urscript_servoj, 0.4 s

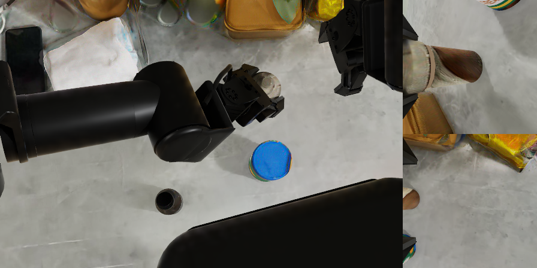R joints -96 -56 118 -129 141 -64 -34, 350 -242 178, 0 2 -100, -100 -1 0, 86. L joints -69 18 -108 -99 -97 -26 -25, 356 -130 110, 28 -58 -76, 90 43 0, 66. Camera 161 42 899, 17 -4 -98, -24 -97 0
servoj([-1.6830, -0.9747, 2.0517, -2.2464, 2.4560, -1.1164, -0.6014]) # right
rq_move(48) # right
servoj([-1.2021, 0.3105, -1.8805, -1.7310, -1.6883, -0.4553, -0.4429]) # left
rq_move(98) # left

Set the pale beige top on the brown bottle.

servoj([-1.1973, 0.3030, -1.8795, -1.7186, -1.6984, -0.4447, -0.4366]) # left
rq_move(196) # left
